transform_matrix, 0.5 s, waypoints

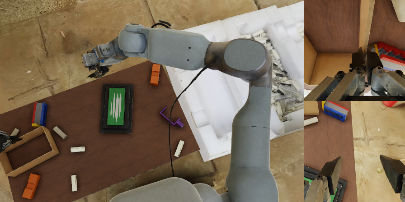R 601 100 428, 20 62 -76, 96 4 29, 56. L 467 456 236, 10 -49 -86, 98 21 0, 3. Camera 98 -5 1447, 29 -9 -95, -29 -96 0
right matrix: -0.214 0.955 0.204 0.601 0.785 0.044 0.618 0.100 0.581 0.292 -0.760 0.428; gripper: 0.056
left matrix: -0.183 0.978 0.104 0.467 0.843 0.210 -0.494 0.456 -0.505 -0.003 -0.863 0.236; gripper: 0.003

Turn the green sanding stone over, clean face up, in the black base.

right matrix: -0.214 0.956 0.202 0.601 0.785 0.046 0.618 0.100 0.581 0.291 -0.760 0.428; gripper: 0.057
left matrix: -0.183 0.978 0.104 0.468 0.843 0.210 -0.494 0.457 -0.505 -0.003 -0.863 0.235; gripper: 0.027
